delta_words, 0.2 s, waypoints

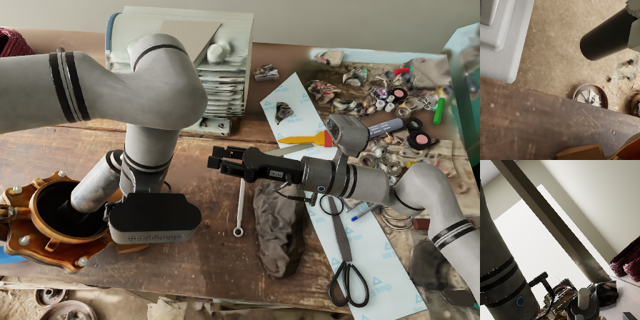R -35 422 246, -98 -8 16, 9 59 80, 37. L -189 504 150, -36 92 -18, -92 -38 -10, 11. Camera 648, 0 87 50, 100 0 0

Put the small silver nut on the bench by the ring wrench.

R right 19 up 1 away 1 tipaway 0 open 1 L right 18 down 10 away 9 tipaway 1 cw 1 tipright 3 close 11
